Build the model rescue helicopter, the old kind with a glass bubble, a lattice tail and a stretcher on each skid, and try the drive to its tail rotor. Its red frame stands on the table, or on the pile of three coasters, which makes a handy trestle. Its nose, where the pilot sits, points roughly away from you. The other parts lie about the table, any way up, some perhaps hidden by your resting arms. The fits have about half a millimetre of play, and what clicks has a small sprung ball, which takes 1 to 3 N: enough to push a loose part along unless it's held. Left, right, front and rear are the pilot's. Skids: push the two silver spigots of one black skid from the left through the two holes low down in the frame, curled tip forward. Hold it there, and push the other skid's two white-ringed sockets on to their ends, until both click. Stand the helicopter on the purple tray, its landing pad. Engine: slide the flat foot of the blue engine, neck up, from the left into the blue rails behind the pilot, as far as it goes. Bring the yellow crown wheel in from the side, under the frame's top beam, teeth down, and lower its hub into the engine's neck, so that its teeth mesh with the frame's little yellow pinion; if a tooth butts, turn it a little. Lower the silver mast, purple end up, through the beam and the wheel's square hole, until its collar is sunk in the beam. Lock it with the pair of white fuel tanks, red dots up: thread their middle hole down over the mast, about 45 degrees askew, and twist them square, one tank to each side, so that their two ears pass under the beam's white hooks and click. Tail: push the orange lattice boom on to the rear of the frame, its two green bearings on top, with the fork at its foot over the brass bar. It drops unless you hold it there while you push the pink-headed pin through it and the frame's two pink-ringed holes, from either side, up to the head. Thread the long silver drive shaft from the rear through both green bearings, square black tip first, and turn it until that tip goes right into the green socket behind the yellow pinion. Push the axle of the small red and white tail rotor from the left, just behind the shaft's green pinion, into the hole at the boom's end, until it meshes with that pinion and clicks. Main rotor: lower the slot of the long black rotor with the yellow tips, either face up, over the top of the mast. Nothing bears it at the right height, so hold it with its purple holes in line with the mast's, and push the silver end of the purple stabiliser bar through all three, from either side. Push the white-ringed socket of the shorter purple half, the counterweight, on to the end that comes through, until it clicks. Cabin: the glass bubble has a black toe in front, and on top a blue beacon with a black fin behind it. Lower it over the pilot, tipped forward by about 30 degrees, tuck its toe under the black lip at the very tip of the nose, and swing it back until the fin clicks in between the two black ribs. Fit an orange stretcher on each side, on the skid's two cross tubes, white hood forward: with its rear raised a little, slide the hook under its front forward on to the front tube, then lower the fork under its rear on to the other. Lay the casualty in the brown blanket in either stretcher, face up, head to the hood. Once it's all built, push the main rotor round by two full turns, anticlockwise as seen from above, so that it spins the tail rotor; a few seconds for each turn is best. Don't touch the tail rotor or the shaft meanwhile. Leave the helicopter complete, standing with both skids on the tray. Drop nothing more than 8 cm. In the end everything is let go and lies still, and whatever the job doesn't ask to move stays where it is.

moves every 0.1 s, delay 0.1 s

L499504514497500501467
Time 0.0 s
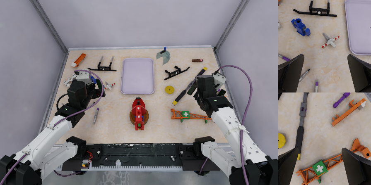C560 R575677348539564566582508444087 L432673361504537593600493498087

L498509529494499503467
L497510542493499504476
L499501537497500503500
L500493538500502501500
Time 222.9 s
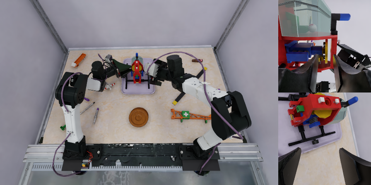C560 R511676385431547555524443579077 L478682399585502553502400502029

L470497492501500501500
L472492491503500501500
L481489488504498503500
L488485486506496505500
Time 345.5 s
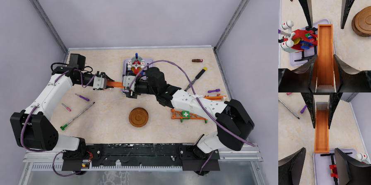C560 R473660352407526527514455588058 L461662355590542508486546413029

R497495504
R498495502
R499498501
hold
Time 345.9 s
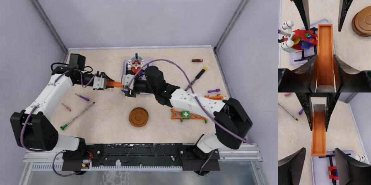C560 R472659353407524528514454588058 L461662355590542508486546413029

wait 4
R500501499
R500502499
R500502499
R500502499
R500502499
R500502499
R500502499
R500502499
R501502499
R501503499
R501502499
R501502499
R501503499
R501503499
R501503500
R501503499499500500460
R501503499499500500460
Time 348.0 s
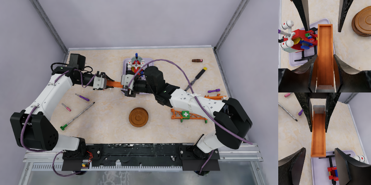C560 R471659353407524528514454587053 L461662355590542508486546413029

R501503499499500500460
R501502500500500500473
R501502500500500500473
R501502500500500500473
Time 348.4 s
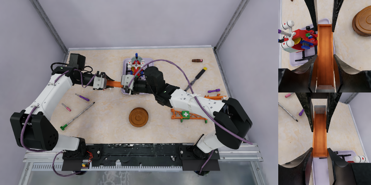C560 R471659353407523528515454588028 L461662356590542508486547413029

R501502500
R501502500
hold
R501502500
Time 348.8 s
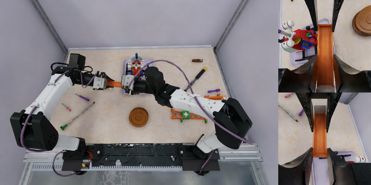C560 R471659353407523528515454587028 L461662356590542508486547413029

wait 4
L500500499499500499521
L501500499499500499521
L501500499500500500520
R500498501
R499495502
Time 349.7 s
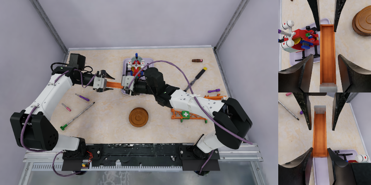C560 R471661352407525528514455588028 L461662356590542508486547413049

R499495502
R499495501
R499495501 L497498499
R499495501 L493495499500499500500
R499495501 L486488496
R499495501 L481481494
R499495501 L477475493
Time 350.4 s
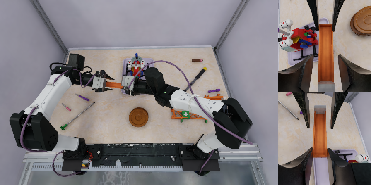C560 R472661352407525528514455588028 L458660355590543509487546412049

R499495502 L477474489
R499495501 L486483488500503498500
R499495501 L493491490499503498500
R499495501 L500499492498503498500
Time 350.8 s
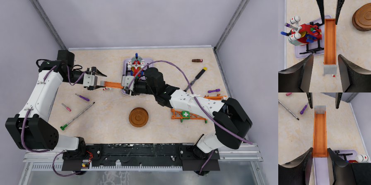C560 R472661352407525528514455588028 L452654354590543512488548413049

R499495501 L501501496498502498500
R499496501
R499497501
hold
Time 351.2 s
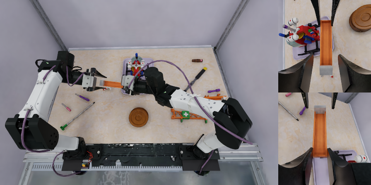C560 R471660353407524528514454588028 L452654352590543510487547413049

hold
L499501502
L499500502
hold
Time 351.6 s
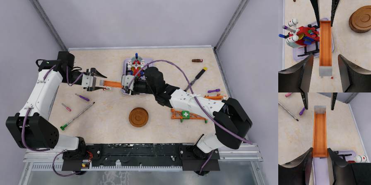C560 R471660353407524528514454588028 L452654352591541509487547413049

hold
hold
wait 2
R510489502496506500490 L497502500495496504500
R520478505492513499490 L494505500491493508500
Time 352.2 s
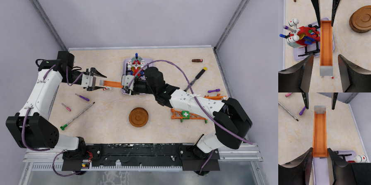C560 R471660353407524528514454588028 L452653353591541509487547413049

R522476504491513499490 L493505500490492509500
R529469504489517500490 L489509500487488512500
R534471505487520499490 L486512499485485515500
R540474509485524499490 L483515499483482517500
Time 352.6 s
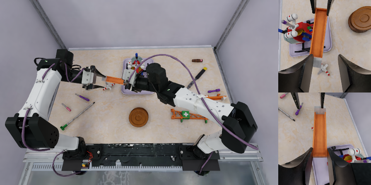C560 R475653354411527536524460588029 L451654353588546511492539408049

R542471511485526500490 L483513500485480518500
R544479512484528500490 L483509501487478517500
R544489513483529499490 L482507502489476517500
R544497513483529500490 L481506504490475516500
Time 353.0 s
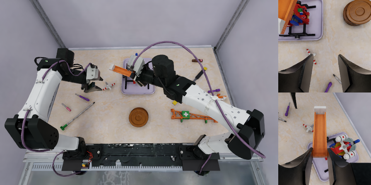C560 R485641358420529552544469584029 L447658352579559515503521402049

R544499514484529500490 L481507505491473515500
R544501514486530501490 L481507506492472513500
R542499515488530502490 L481507506494471513500
R540502515489530503490 L480508506495470511500
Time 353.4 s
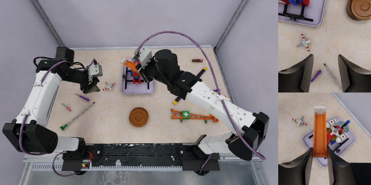C560 R496639363437537569567480572029 L442659352567570525525510404049

R540505516490530504490 L480510505495470510500
R538510517491531504490 L480511506496469509500
R535515518491531504490 L481510507497468508500
R531521519492531505490 L482508508499468507500
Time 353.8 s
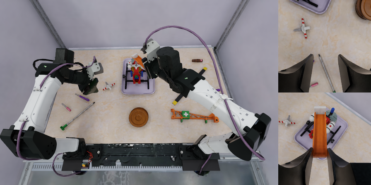C560 R504640368455540580584488553029 L438662351554577534548504412049

R529527521493531505490 L482506509501467506500
R526536521495532505490 L481505510503467505500
R522543520496532505490 L481505510504467504500
R517552518498530505490 L482504511505468503500
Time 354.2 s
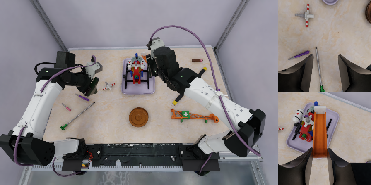C560 R509645373472542586594494533029 L435664351543580542567503426049

R513558515498528505490 L483502512506470502500
R511552512500524505490 L485501512507474502500
R505548509502519505490 L486500512508475501500
R500547507503516504490 L487500512508476501500
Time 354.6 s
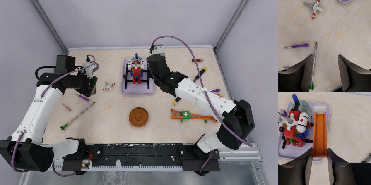C560 R512659378492544589599498510029 L431666351531581550583503444049

R498546506503513503490 L487499511508477501500
R497548504502510502490 L486499512509475500500
R497546502501507501490 L485499512510474500500
R499537500501504501490 L486499511510477500500
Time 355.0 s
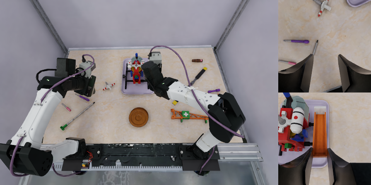C560 R510672381499543590600501501029 L429668351523580556592502460049

R498532500501503500490 L487497512511477499500
R498528499 L487497513511477499500
R498527498 L488497512511478499500
R501525495 L489496512511482500500
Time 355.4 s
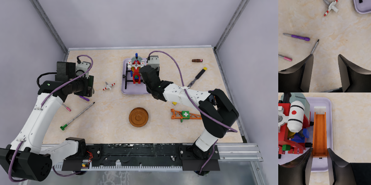C560 R507678383499541591600503500029 L427669351515578561597500476049

R503523494499503498490 L488496512510484500500
R505521495499503498490 L486496512510486501500
R504521495499503498490 L485497511509486501500
R504523495498502497490 L483498511509486502500
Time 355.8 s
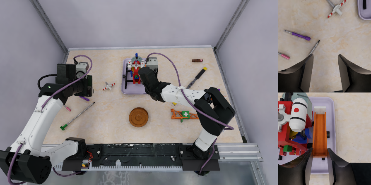C560 R506681384498540592600504500029 L426670352510576564599499486049

R505523494498502497490 L482498511509486502500
R505523494497502497490 L481498511509485502500
R505520493497502497490 L484496511509488502500
R506519492497502496490 L487495510509490503500
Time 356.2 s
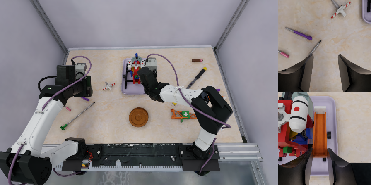C560 R505683385498540592600504500029 L424671352506576565600498493049

R506516492498502497490 L489494510509492503500
R506515492498502497490 L489494510508492503500
R507515492498503497490 L490494509508493503500
R507515492498503497490 L490494509507493503500
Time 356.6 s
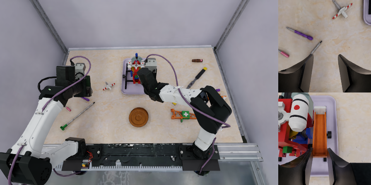C560 R505683385498540592600504500029 L423671352505575566600498495049

R507515493498502497490 L491494509507494503500
R506511495498502497490 L493494508505495502500
R504506498 L495497506504497502500
L498499503
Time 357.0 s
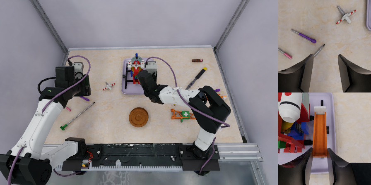C560 R506687383501542591600501498029 L421670354500571570600500500049

hold
hold
hold
hold
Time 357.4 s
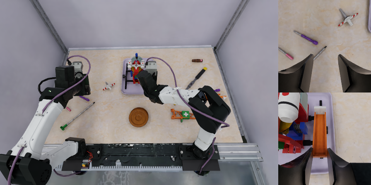C560 R506687383502541591600501497029 L420670355498570571600501502049

hold
R496502502
R491505505501499499490
R492504505
R490502507
R489496509504499502490
R488497509503499502490
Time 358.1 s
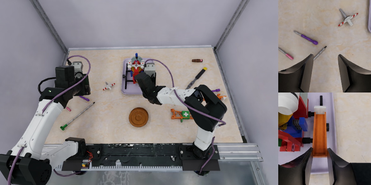C560 R505691382503543590600499497029 L420670355498570571600501502049

R489500508503499502490
R490502506
R492504504
R493506503
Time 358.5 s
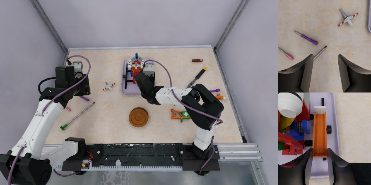C560 R504692384503540592600501496029 L420670355498570571600501502049

R494505502
R495505501
R495504500498497499490
R496504500498497499490
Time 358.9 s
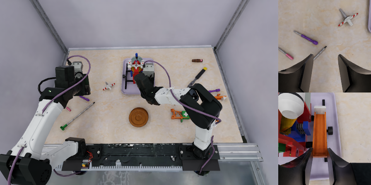C560 R503692385503539592600502496029 L420670355498570571600501502049

R496504500498497499490
R496504500498497499490
R496504500498497499490
R496504500498497499490
R496504499498498499490
R497504499
R498504499
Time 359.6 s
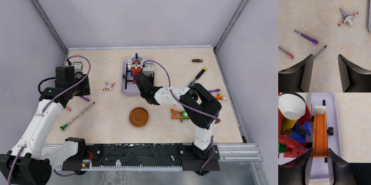C560 R503692385503538592600501496029 L420670355498571571600501502049

R499503498
R501498500
R501496500
R501496500
R501496500
R501496500
R501497500
R501497500
R501497500
R502498502
R503498504500500501490
R503499506
R502499507499500501490
R500500507
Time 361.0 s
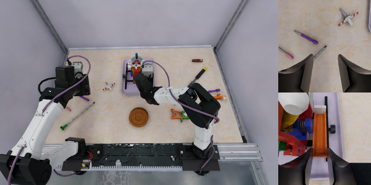C560 R502694385502541591600500498029 L420670355498571571600501502049

R501500509
R502501510
R502501511
R502502512
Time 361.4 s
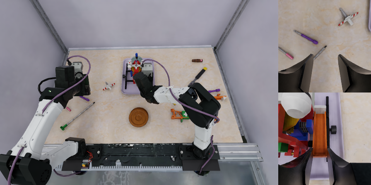C560 R502694385501542591600500499029 L420670355498571571600501502049

R502502512
R502502511
R502502510
R502502509
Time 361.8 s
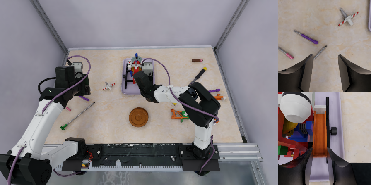C560 R502694386500543590600501500029 L420670355498571571600501502049

R502502509
R502502508
R502501505
R501500503
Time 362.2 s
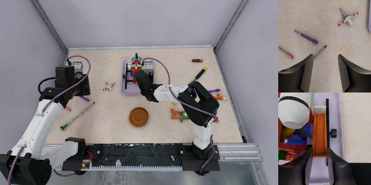C560 R502694388500542591600501499029 L420670355498571571600501502049

hold
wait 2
R499502498502500499490
R498503497505500499490
R498505496507500500490
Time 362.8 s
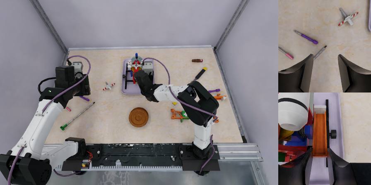C560 R502694389501541591600501499029 L420670355498571571600501502049

R499507495509501500490
R501507495509501500490
R501507495509501500490
R501507495509501500490
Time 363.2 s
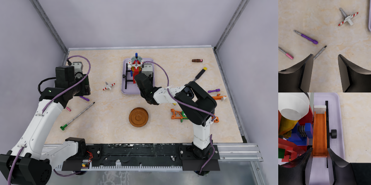C560 R502696388501535594600500499029 L420670355498571571600501502049

R501507495509501501490
R501505495507501501490
R502504496505501500490
R501502495
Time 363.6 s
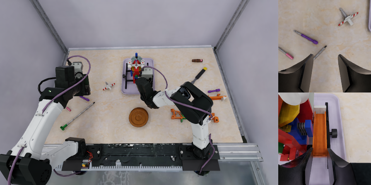C560 R502697388501529596600501499029 L420670355498571571600501502049

R501502495
R501501495
R502501495
R502501496
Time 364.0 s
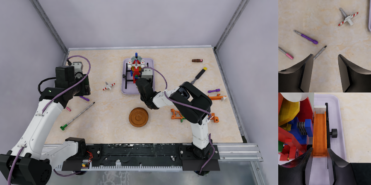C560 R502698388501527596600501499029 L420670355498571571600501502049

R502500496
R502501497
R502500497
R501500497
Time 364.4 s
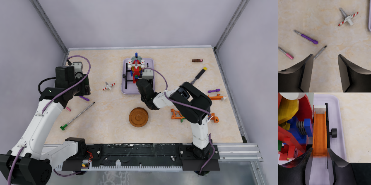C560 R502698388501526597600502499029 L420670355498571571600501502049

R501500498
R501500498
hold
hold
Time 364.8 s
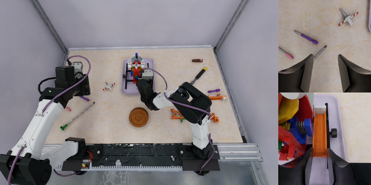C560 R502698387501526597600501498029 L420670355498571571600501502049

hold
R501500500499500500514
R501500500499500500510
R501500500499500500510
hold
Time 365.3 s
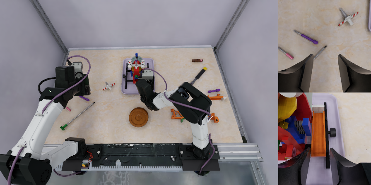C560 R503699387503527596600499497039 L420670355498571571600501502049

R497498501
R497497501
R497497501
R497497501
R497497501
R497497501
R497497501
